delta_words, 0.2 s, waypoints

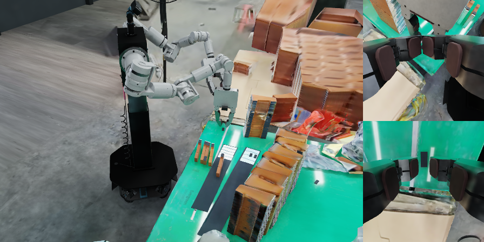R 291 1280 1822, 0 100 -1, -97 0 24, 31. L 266 1117 1916, 22 75 -63, -92 -6 -38, 13. Base. Camera 1313, 0 56 83, 100 0 0

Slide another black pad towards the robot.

R right 1 down 6 away 3 tipaway 0 close 1 L right 0 tipaway 0 open 1 B500500500
